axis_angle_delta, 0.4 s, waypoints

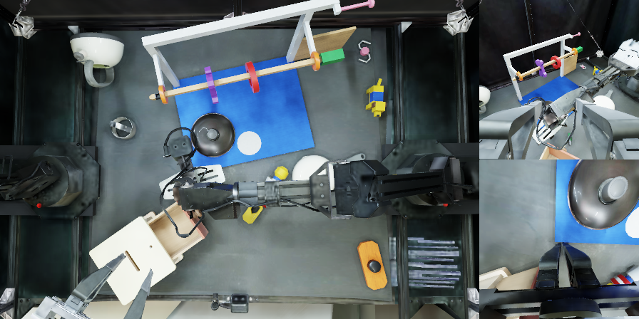R 11 112 15, 23 9 -97, 27 -96 -2, 0. L -128 149 394, 81 -47 -34, -50 -87 1, 40. Camera 3 -10 870, 6 1 -100, 0 -100 -1

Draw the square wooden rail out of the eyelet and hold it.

right position: 4.0 0.7 0.1; rotation: 0.07 -0.36 -0.93 2.4
left position: 0.0 0.0 0.0; rotation: 0.34 -0.87 -0.36 0.1; gripper: 4.0
